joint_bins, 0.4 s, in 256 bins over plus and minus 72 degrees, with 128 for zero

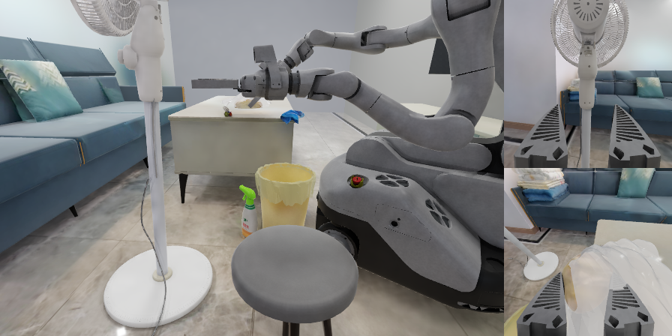R joints 28 -24 -76 -69 77 -49 1, 734 77 550, 50 50 -71, 70 -71 -1, 109. L joints 67 -2 -18 -138 -4 31 27, 506 562 660, 72 69 0, 69 -72 0, 118. Camera -66 1034 687, 59 -73 -35, -77 -64 0

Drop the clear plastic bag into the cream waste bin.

129 127 130 125 130 125 126 186 128 128 128 128 128 128 128 255
